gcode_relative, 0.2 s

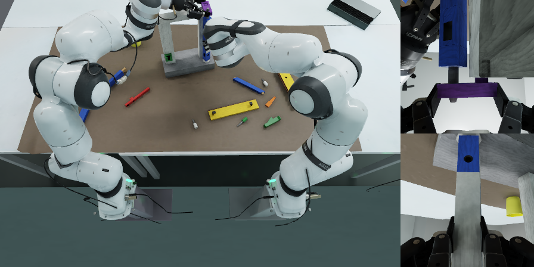R 631 -35 183, 62 48 -62, -62 79 -2, 29. L 649 -27 345, 20 -88 -43, 98 22 1, 71. Camera -226 3 1034, 40 0 -92, -1 -100 0

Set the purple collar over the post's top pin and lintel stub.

T1 G91 G1 X0.0 Y0.0 Z0.0 A0.0 B0.0 C0.0 S0.2
T2 G91 G1 X0.0 Y0.0 Z-3.3 A0.0 B0.0 C0.0 S31.4
